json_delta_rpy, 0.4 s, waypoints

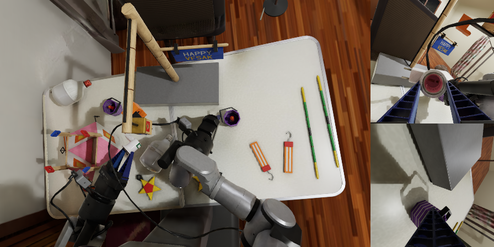R 406 -167 69, 62 -25 -74, 69 -28 67, 0. L 276 109 250, 90 -44 0, -36 -73 58, 46. Camera 284 -201 903, 11 19 -98, 0 -98 -19

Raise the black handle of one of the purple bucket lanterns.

{"right": {"position": {"x": -3.4, "y": -9.6, "z": 21.6}, "rotation": {"roll": 0.3, "pitch": -0.1, "yaw": -0.1}}, "left": {"position": {"x": -0.2, "y": -0.1, "z": -0.1}, "grip": 0.01}}
